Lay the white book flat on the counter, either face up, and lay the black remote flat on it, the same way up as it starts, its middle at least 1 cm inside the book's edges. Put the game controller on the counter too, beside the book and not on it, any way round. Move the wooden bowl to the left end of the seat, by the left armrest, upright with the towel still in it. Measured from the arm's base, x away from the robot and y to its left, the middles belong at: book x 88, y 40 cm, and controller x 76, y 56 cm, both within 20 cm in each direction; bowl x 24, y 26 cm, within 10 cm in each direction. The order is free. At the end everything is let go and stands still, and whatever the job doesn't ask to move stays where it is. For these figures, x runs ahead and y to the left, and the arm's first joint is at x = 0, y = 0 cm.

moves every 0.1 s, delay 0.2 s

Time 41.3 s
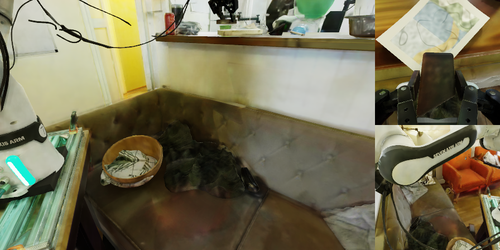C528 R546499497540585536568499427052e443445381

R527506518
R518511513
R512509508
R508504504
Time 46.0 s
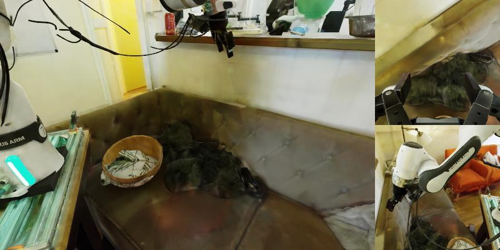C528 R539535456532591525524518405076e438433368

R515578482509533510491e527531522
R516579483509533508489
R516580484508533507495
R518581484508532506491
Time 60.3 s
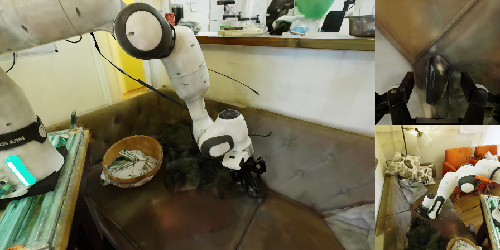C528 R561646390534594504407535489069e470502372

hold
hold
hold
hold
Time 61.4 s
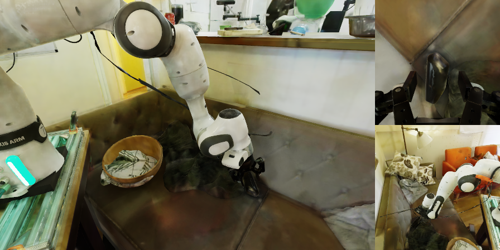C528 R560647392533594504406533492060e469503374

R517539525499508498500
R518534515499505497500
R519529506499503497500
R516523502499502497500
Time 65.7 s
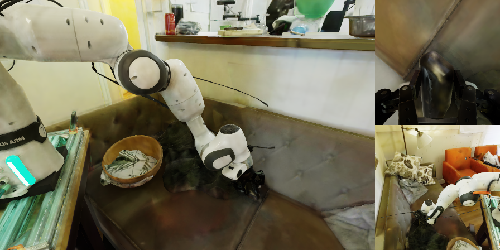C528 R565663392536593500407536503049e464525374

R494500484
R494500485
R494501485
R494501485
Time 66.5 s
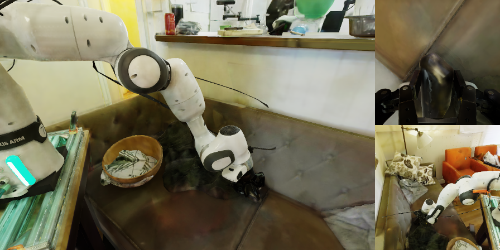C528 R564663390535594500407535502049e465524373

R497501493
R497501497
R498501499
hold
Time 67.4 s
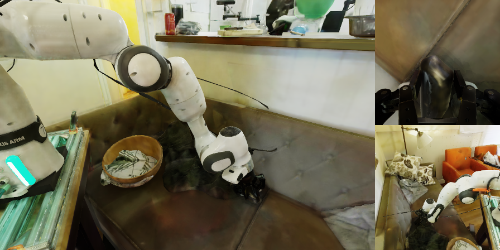C528 R563663387534594500406534501049e466521373

R493450506500500500513
R492448508501500499516
R491450508501500498508
R495462507500500498506
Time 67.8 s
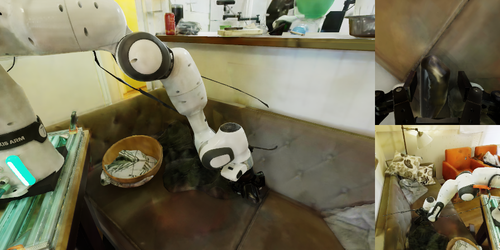C528 R560656386532595499405532501062e467513374

R499472506
R504480505500500497500
R508484505500500496500
R512486505501500495500
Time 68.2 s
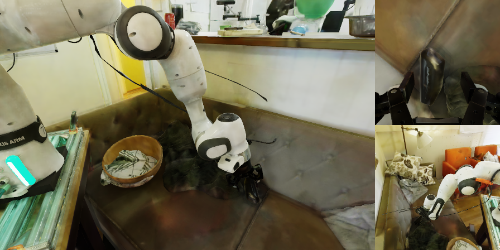C528 R556650387530595499405530501068e468503375

R514486506501500495500
R512488506501500496500
R508491505
R505495503
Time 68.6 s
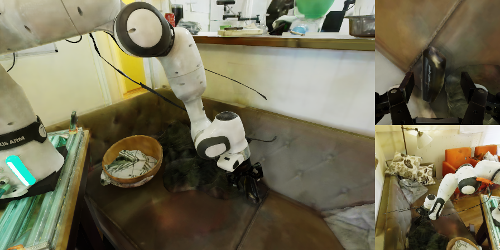C528 R557648387532595499405532501068e468502376

R502499500
R500501499
R500502498
R500502498
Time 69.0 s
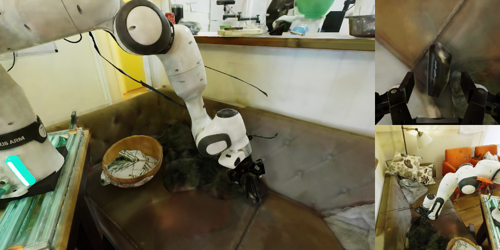C528 R559646388534594500406534501068e468501376

R500502499
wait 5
R504513499499502499500
R506524499499505498500
R510538500499508497500
R513548503500510496500
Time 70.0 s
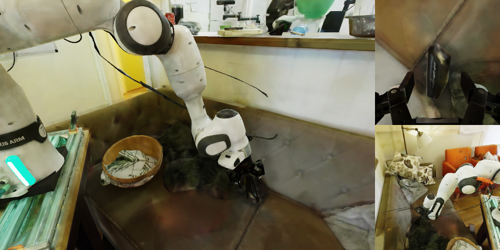C528 R559647388534594499406534502068e468503376

R515547505500508497500
R516543506501506497500
R517534506501504498500
R517526505502503499500
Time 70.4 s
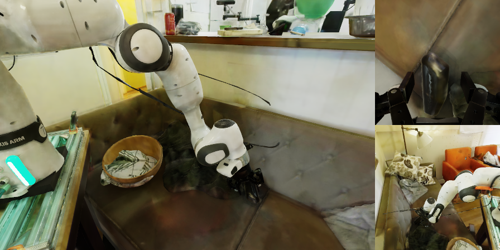C528 R560659387536593495407537508068e465515378

R514517504502503500494
R510511504502503500494
R508507503502503500500
R505506502501503501500
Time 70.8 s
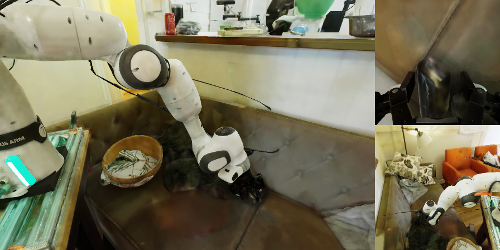C528 R563664387538593495408538508062e463524377

R504505501501503501500
R503505501501503501500
R503504501
R502503501
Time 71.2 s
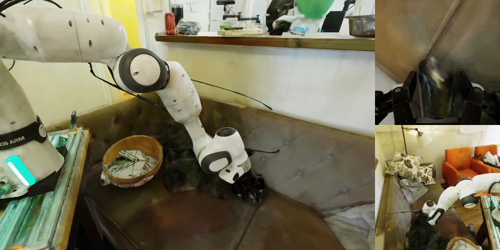C528 R564665387537593495408538509062e462526377

R501502500
hold
R500500499500500500460
R500499499500500500460
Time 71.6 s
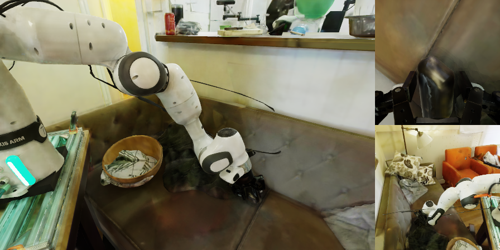C528 R564666388537593495408537511062e462528376

R500499500500499500460
R499500500500499501460
R499499500500499500460
R499500501500499500460
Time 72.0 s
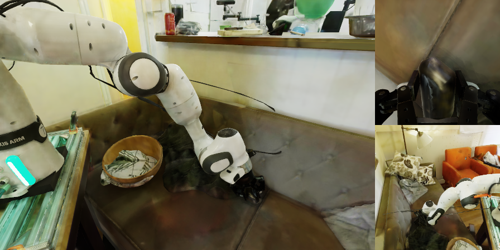C528 R564666388537593495408538511052e462528376

R498500501
hold
hold
hold
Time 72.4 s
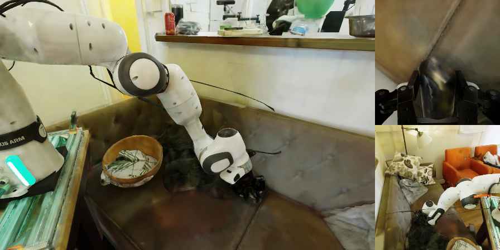C528 R565666388537593495408538511052e462528376

R497492501
R495485501
R495469501
R497454501
R499448500
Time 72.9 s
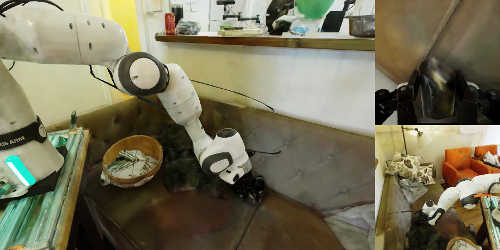C528 R564665388538593496408538511052e463526376

R499448500
R496461499
R494474498
R493484497
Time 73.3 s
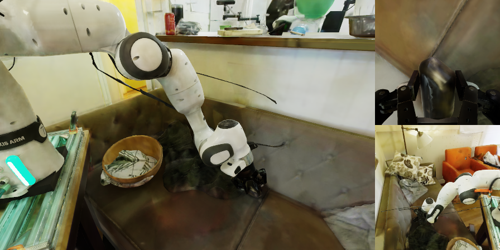C528 R565654389538593496408538512052e465516378

R495489497
R497490498
R500489499
R501489500
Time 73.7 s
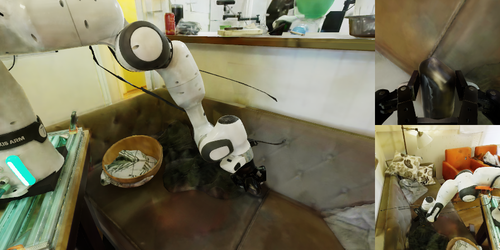C528 R563653388537593496408537512052e466512379

R501491500
R500494499
R500498499
hold
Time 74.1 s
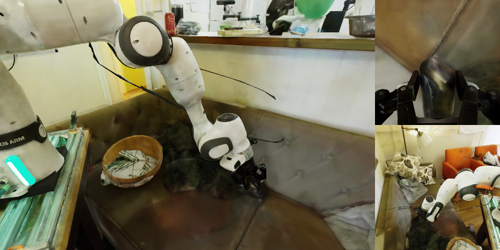C528 R563650388537593496408537510052e466509379

R500502499
R501502499
R502502499
R502501500
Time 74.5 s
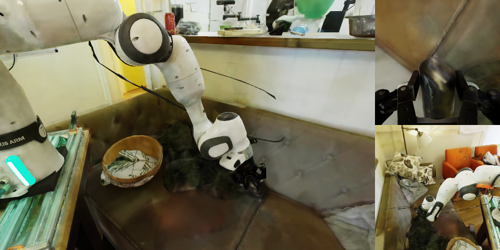C528 R563650388537593496408537511052e466508380

R502501500
R502501500
R502502500
R502502500
R500488504
R498475508
R493452518
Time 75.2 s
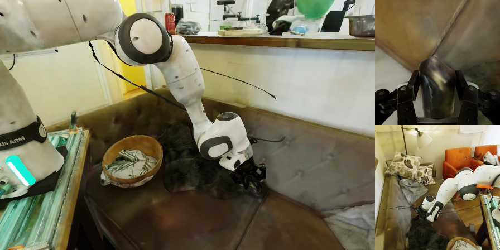C528 R563649388537593496408537511052e466507380

R486432526500498501490
R477419536500495502490
R469414542500492503490
R462415544500490504490
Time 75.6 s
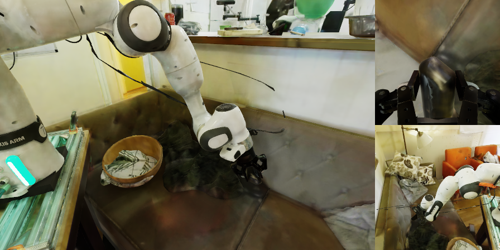C528 R564639394540592497409540509052e464500384

R458418544500489504490
R456421544500487504490
R455423544500487505490
R456424544500486505490
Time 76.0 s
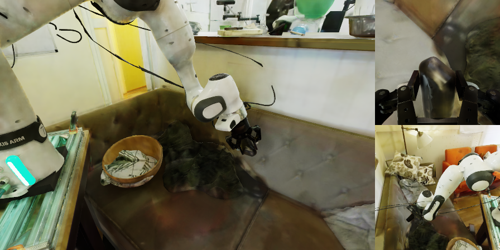C528 R559615410542591502409542500052e458479389

R457424545500486505490
R459424544499485504490e457436497
R460424544499485503490e455441495
R461424544499486503490
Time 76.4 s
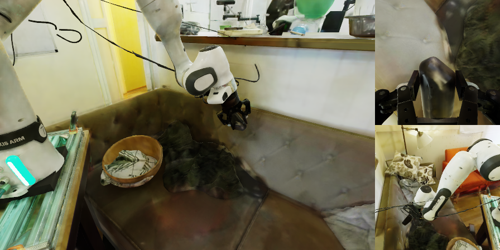C528 R551594427540591509410541488052e449461391

R462425545500486503490
R463425544500486503490
R465425543499486503490
R466425543499486502490
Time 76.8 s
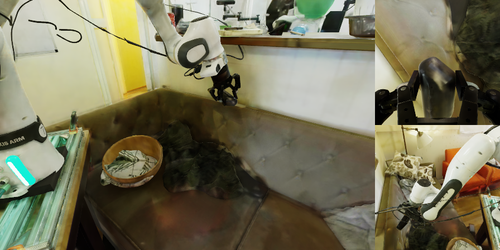C528 R542573444539591516412542476052e437447391

R467426543499486501490
R468427545499486501490
R471428547499486500490
R474429549499486499490
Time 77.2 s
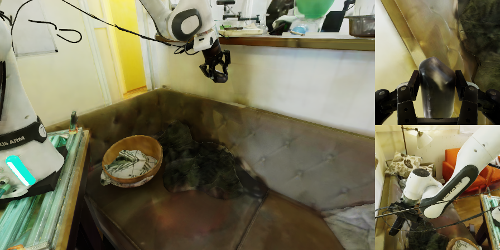C528 R533551460536591523417542464052e428438387

R476430550499485498490
R476432553499485497490
R476433555499485496490
R477435558500485495490
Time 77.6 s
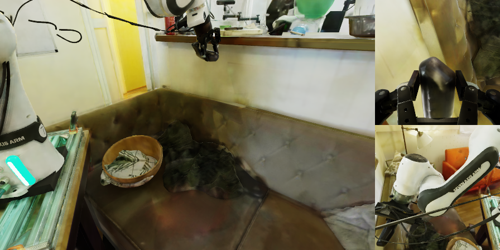C528 R524531476534589530424544453052e421432384

R477437561500485493490
R481440564500485492490
R483443566500485492490
R499458573500487493490
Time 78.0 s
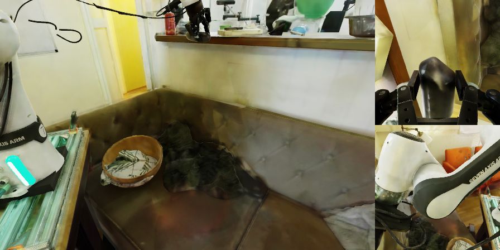C528 R516512495533587537434550443052e418431385

R516474579500490493490
R536498576499494495490
R549517572499497496490
R549528557
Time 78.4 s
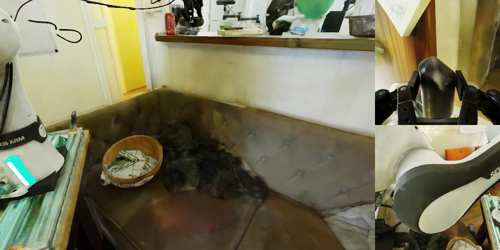C528 R511497515533583544446555436052e419436391

R545526547
R533513536502500498490
R520509523
R512504513
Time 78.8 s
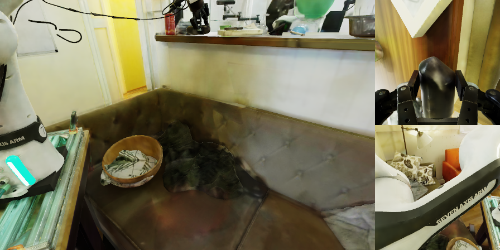C528 R521507529534584543448555434052e428455404

R508501507
R505501503
R505501501
R504501500
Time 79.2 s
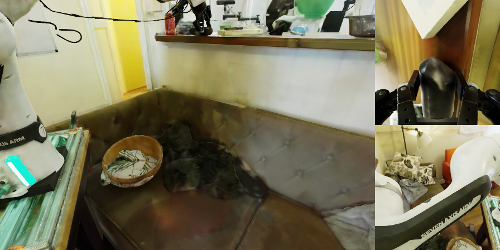C528 R524509534535583544450556434052e432464408

R504501499
R504501499
R504500499
R502500500
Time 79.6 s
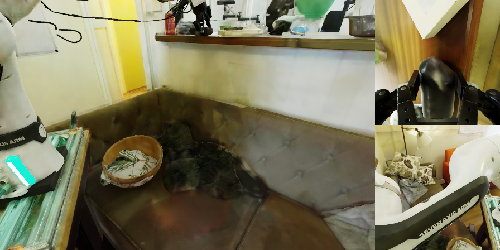C528 R525509534534583544449556434052e433465408

hold
hold
R499500500500500500514
R499500500500501500512
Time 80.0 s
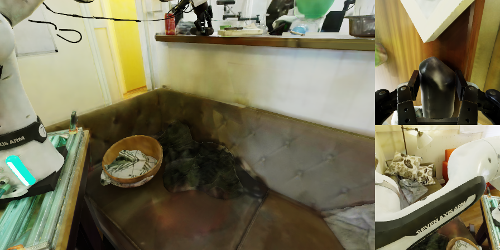C528 R526509534534583544449555435052e433466408

R499500500500501500512
R499501499500501500507
R500502499
R500502498
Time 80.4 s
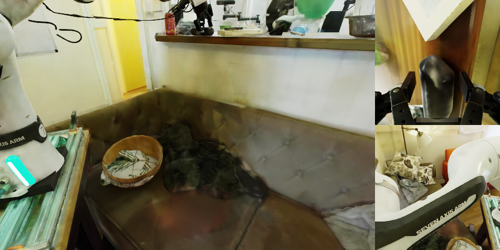C528 R525509534534583544448556435064e433466408

R500502498
R500502498
R500502498
R500502499
hold
R495490494
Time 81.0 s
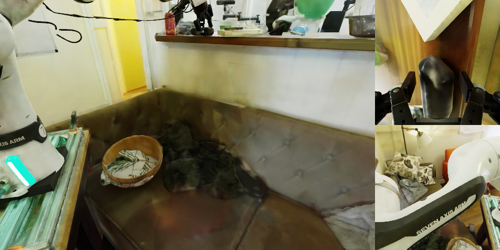C528 R525509534534583544448555435064e433466408

R491479489
R482462477500500500511
R473448466500500500511
R463447451499500501512
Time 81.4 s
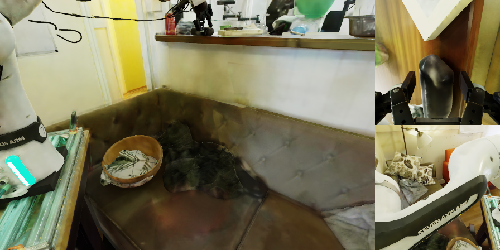C528 R524506533535583544448556435067e431461406

R454452440
R453465436498500502505
R454476437
R462487446
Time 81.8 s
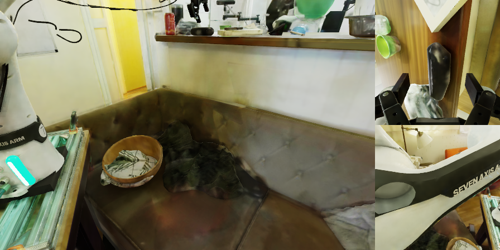C528 R517491525536582545449557436080e425446399

R469493456
R480498469
R489500480
R495500488
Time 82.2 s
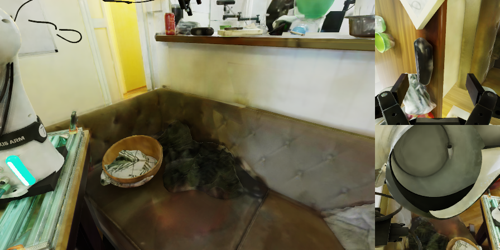C528 R507486512534583543448555434082e417432387

R499499493
R500498495
R501496496
R500496497
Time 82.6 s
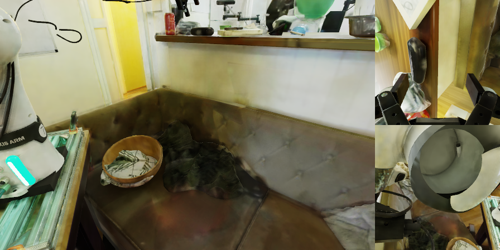C528 R505487509534584543448555434082e415429384

R500496498
R500498499
hold
hold
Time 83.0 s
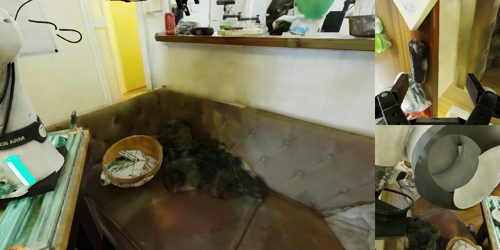C528 R505486508534583543448555435082e414429383

hold
hold
hold
hold
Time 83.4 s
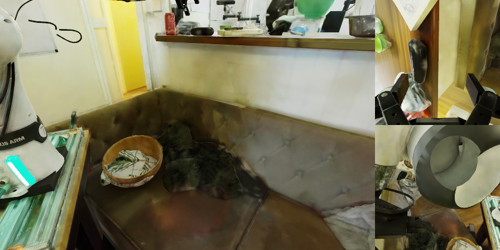C528 R505486508534583543448555435082e414429383

hold
hold
hold
hold
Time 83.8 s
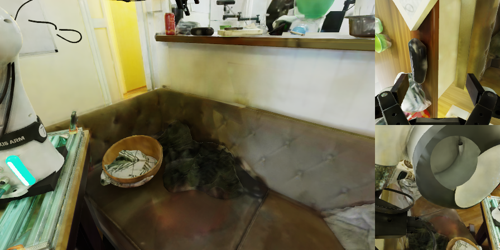C528 R505486508534583543448555435082e414429383

hold
hold
hold
hold
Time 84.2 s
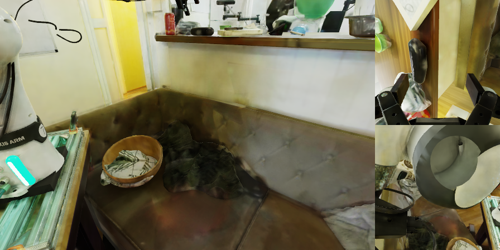C528 R505486508534583543448555435082e414429383

done
